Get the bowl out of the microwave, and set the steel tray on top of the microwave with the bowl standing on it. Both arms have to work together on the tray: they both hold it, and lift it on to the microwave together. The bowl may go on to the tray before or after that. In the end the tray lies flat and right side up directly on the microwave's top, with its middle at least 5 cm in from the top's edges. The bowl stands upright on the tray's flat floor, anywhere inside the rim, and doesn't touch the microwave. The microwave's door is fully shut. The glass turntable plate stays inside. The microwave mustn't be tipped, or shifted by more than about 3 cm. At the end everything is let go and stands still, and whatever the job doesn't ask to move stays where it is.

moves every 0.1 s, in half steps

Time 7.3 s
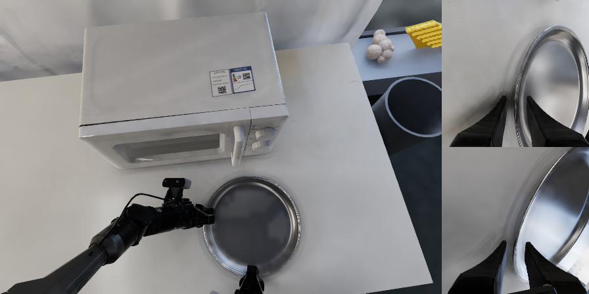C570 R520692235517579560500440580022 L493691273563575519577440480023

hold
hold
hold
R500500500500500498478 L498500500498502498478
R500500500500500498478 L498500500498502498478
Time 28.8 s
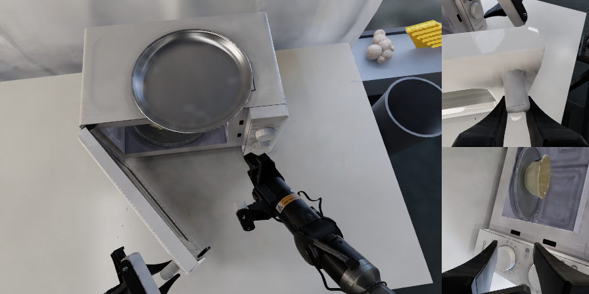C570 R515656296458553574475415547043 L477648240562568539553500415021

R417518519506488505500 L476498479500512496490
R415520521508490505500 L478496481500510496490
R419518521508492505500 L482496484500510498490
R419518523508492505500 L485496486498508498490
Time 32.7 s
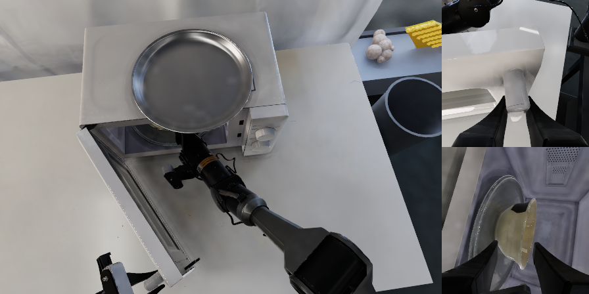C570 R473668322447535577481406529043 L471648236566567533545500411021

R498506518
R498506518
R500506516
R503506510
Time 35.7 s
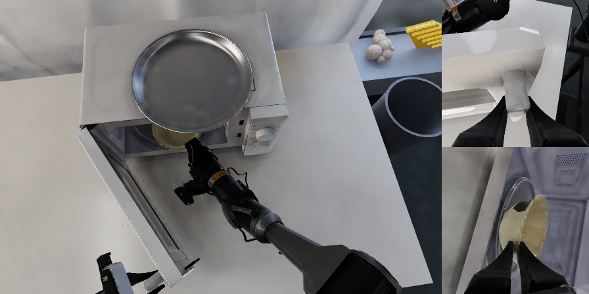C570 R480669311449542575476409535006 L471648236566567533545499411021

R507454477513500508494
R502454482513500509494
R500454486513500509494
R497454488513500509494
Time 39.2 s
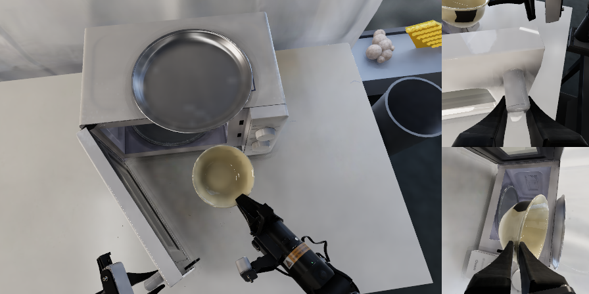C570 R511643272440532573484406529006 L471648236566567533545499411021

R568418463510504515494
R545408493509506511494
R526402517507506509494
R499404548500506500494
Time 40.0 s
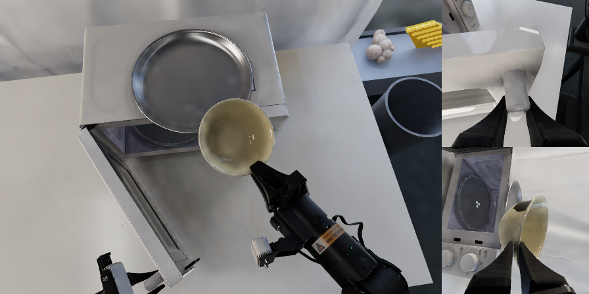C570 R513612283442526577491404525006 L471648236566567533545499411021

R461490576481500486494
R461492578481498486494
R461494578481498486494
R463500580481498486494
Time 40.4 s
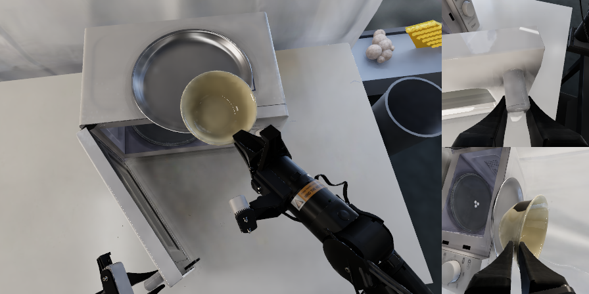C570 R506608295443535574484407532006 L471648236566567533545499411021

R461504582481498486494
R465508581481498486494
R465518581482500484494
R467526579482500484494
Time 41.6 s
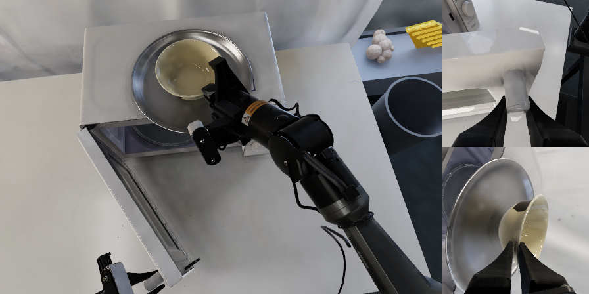C570 R494614318448554566470416545006 L471648236566567533545499411021

R498528514
R501522512
R501522510
R503524510
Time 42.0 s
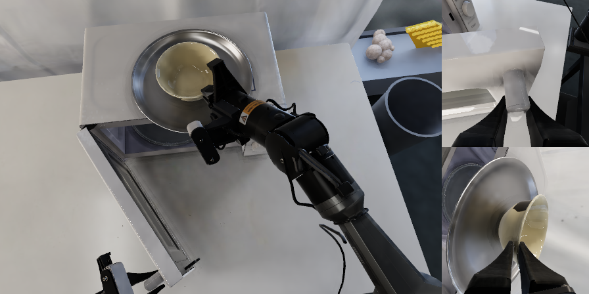C570 R493616319448555566470416545006 L471648236566567533545499411021

R503528508
R503526508
R503522506
R503516506
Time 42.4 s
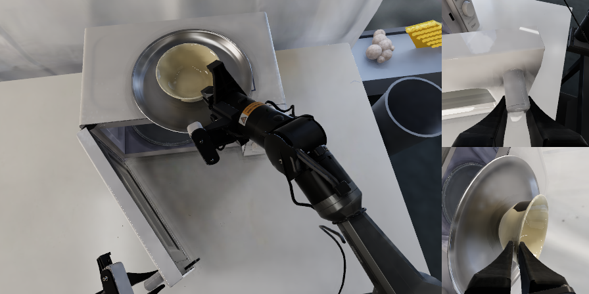C570 R493617319448554566470416545006 L471648236566567533545499411021

R503516506
R503516506
R504516504
R504514504
R502512502
R502510502
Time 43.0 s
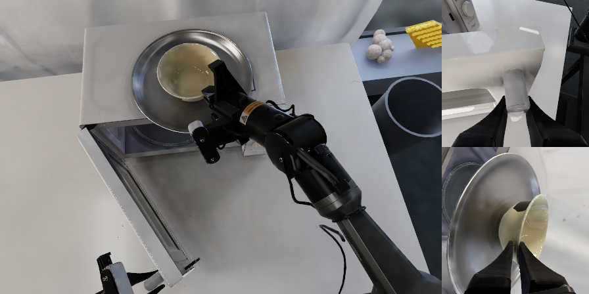C570 R494618320448554566470416546006 L471648236566567533545499411021

R502510500
R500508500
R500508500
R500508500
R500508500
R500506500
R500506500
R500506500
R500506500
R500506500
R500506500
R500506500
R500506498
R500504498
R500506498
R500504498
R500504498498500500524 L502502500
R500504498498500500524
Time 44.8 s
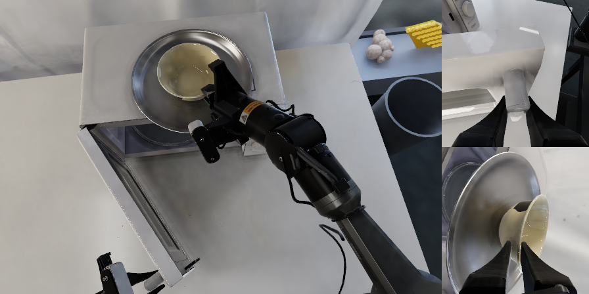C570 R494619320448555565470416546019 L471648236566567533545499411021

R503500494498500500518 L509500505500496500490
R507490491 L519500512500492500490
R516474482 L534500522500486500490
R523460472 L545500531500480500490
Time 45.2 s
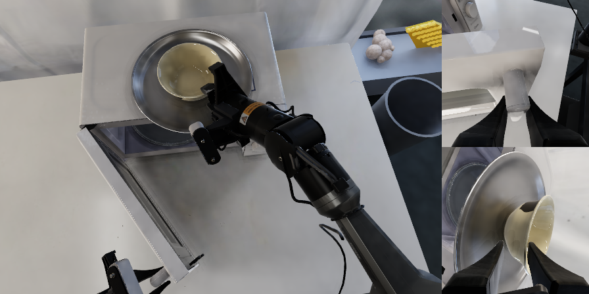C570 R494620319448557564469418548029 L475648238565567537550499413021

R539444460506504503500 L556498542500474500490
R549436453509506505500 L565498551500470500490
R559438454513508508500 L566498560500466500490
R565442461515510508500 L565498566500464498490
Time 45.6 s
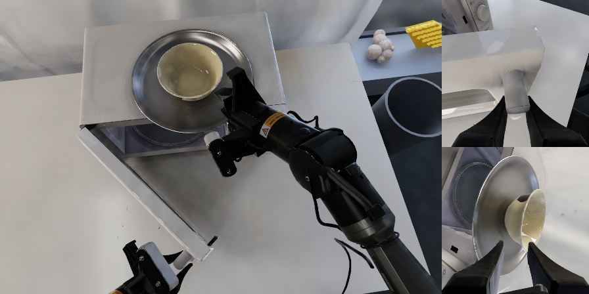C570 R502613312450554567472416547029 L485648246557569545562500422021

R560448468515510510500 L555498563502468496490
R561448475517512510500 L553498566502468496490
R565448477519514510500 L552498572505468494490
R563450477519514510500 L548498572505468494490
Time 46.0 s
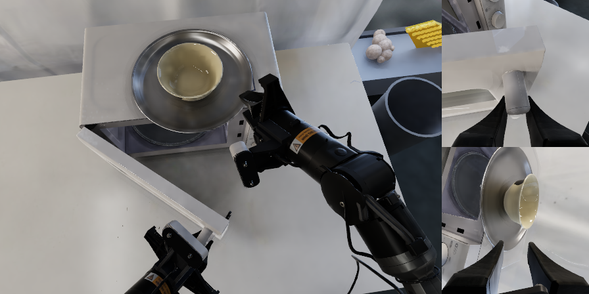C570 R512608308453549573477413543029 L494648256548570554575500434021

R565448477519514510500 L544498577504466496490
R567448477519516510500 L541498581504468496490
R567450477519514510500 L538498579504468496490
R567450477521516508500 L533498580504468498490
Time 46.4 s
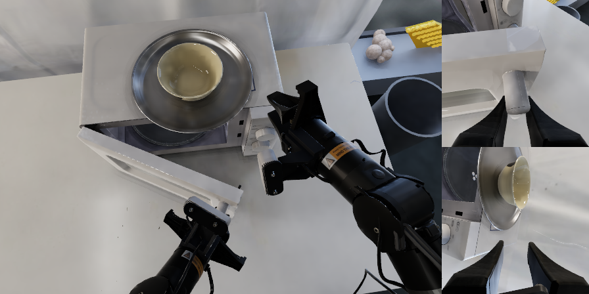C570 R523603305457542580484409538029 L502648268537569562586500449021

R569450475523516509500 L529498584504468498490
R563450475521516508500 L525498581504470498490
R565450475521516508500 L521498585506470499490
R565450475523516509500 L518498589506468499490
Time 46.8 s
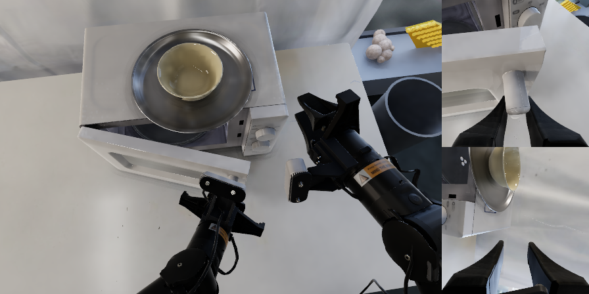C570 R533598302464533587490406532029 L507648281526570567593500464021

R559454476521516508500 L515498582506470499490
R551456477519514506500 L511498582506472499490
R542460481517512506500 L507498579506474501490
R532466483513508506500 L503500563504480500490
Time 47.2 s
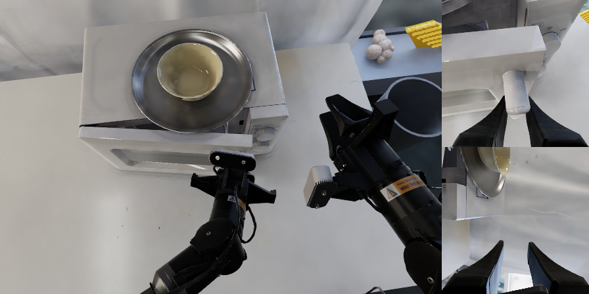C570 R541594299469526592494403525029 L510648293515569571598500480021

R519474490512506503500 L500500554504484500490
R509478493508502503500 L499500548506486501490
R505480494508502503500 L497500544506488501490
R503482492508500503500 L496500532506492501490
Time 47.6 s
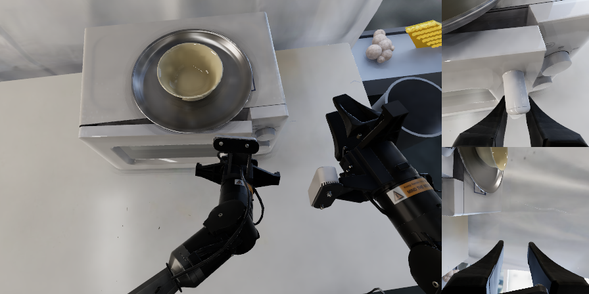C570 R543593299471525592495403524029 L511648299509569571599500488021

R503482492506500503500 L495502528506492501490
R503482494506500501500 L495500528506492501490
R503484494506500503500 L495500530506492501490
R500486496 L495502530506494501490
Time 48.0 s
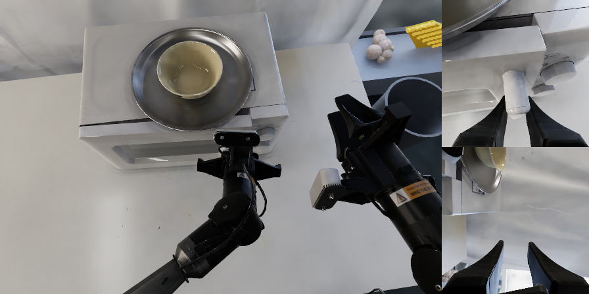C570 R543591298471523593495403522029 L511648303506569572600500492021

R500490498 L496502522506496503490
L495502524506496503490
L495500526506494501490
L495502524506496503490
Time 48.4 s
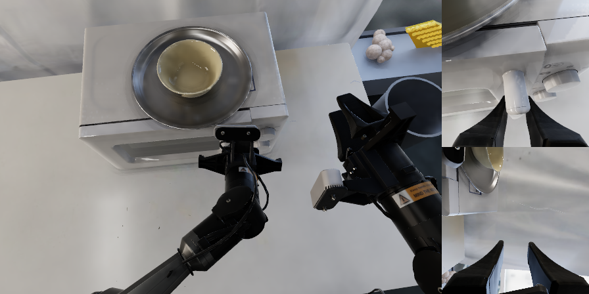C570 R543591298470522593496402521029 L511648305504569572600500495021

L494502517
L495502511
L495502509
L495502509
L495502509
L495502509
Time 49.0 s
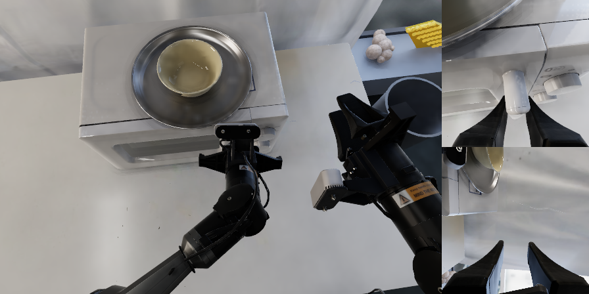C570 R543590298470522593496402521029 L511648306503569572600500496021

L495502509
L495502508
L495502508
L497502506
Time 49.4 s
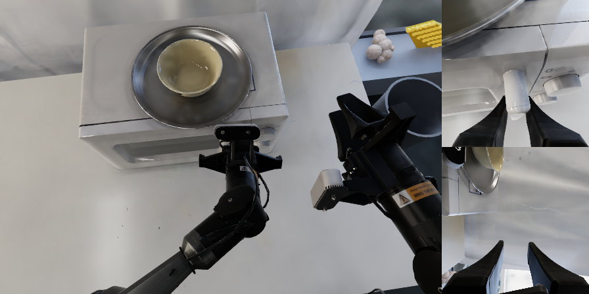C570 R543590298470522593496402521029 L511648306503568573600499497021

L500502504
L500502504
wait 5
L499502508500500502490
L499502512
L499500512
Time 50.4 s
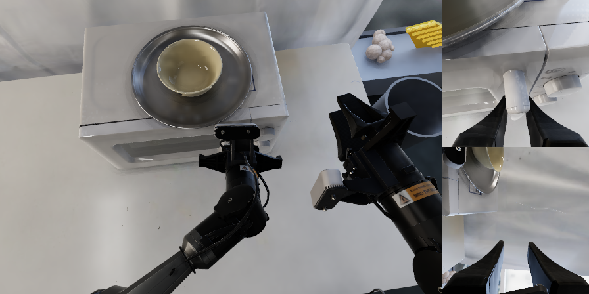C570 R543590298470522593496402521029 L511648306503568573600499497021

L499500510
L499500510
L499500510
L499500510
L499500510
L499500510
L499500510
L499500510500498500529
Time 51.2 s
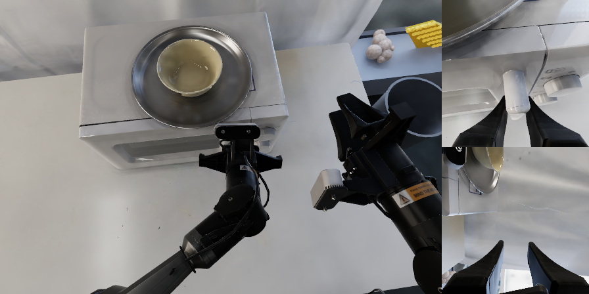C570 R543590298470522593496402521029 L511648306503568573600500496023

L499500510500498500529
L497502510500496500523
L488506499496490500500
L486506498496490500500
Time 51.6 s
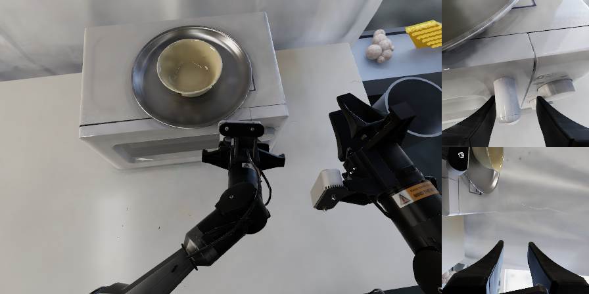C570 R543590298470522593496402521029 L513647308505567574600500493048

L486506498496490500500
L486506498496492500500
L487496489498494502500
L490486479
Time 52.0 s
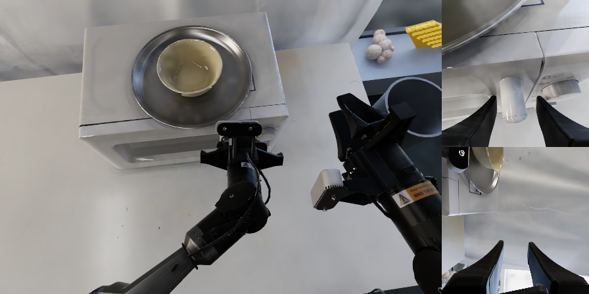C570 R543590298470522593496402521029 L512648308503567574600500496048

L495464455
L500444432
L505438422
L513442419
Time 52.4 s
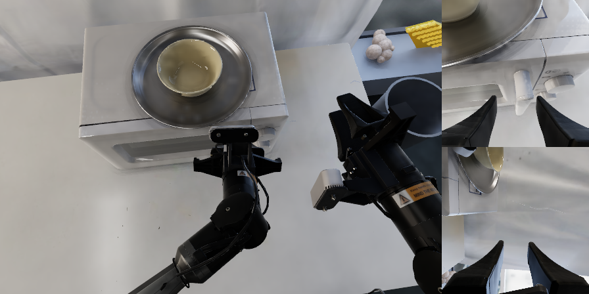C570 R543590298470522593496402521029 L509641302500567574600501499048

L513464441
L512484463
L511498477
L510502481
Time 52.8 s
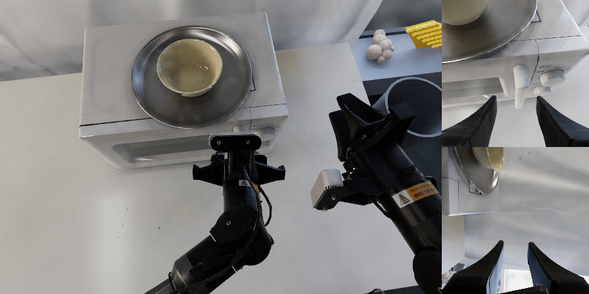C570 R543590298470522593496402521029 L509636297501567574600500499048

L512502481
L512502481
L510498485
L507498491
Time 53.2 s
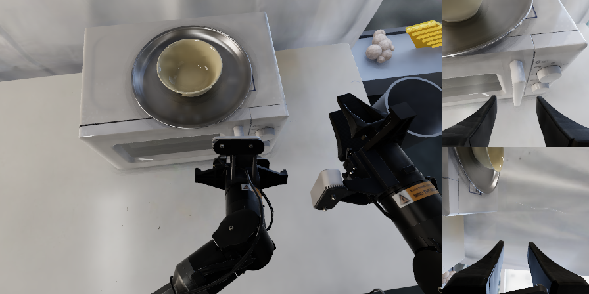C570 R543590298470522593496402521029 L510636296502567574600501497048

L502498496
hold
hold
hold
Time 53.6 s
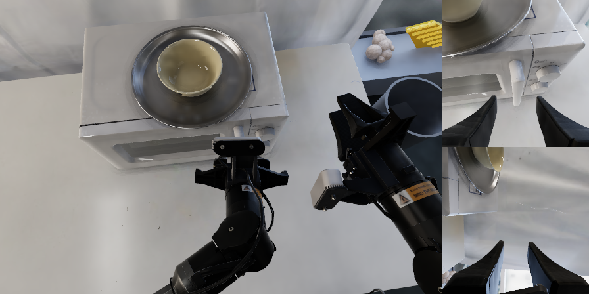C570 R543590298470522593496402521029 L510636295502567574600501497048

hold
hold
hold
hold
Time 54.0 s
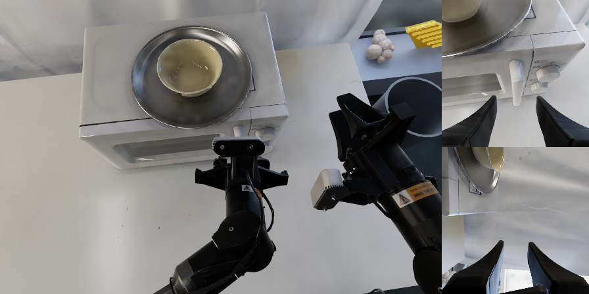C570 R543590298470522593496402521029 L510636295502567574600501497048

hold
hold
hold
hold
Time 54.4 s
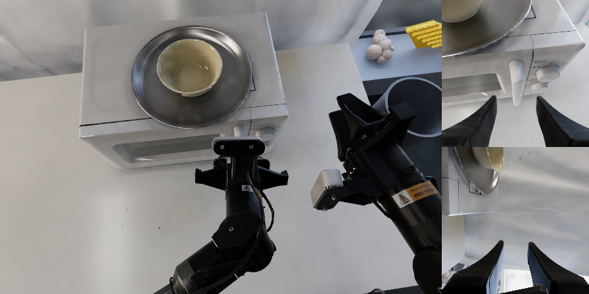C570 R543590298470522593496402521029 L510636295502567574600501497048

done
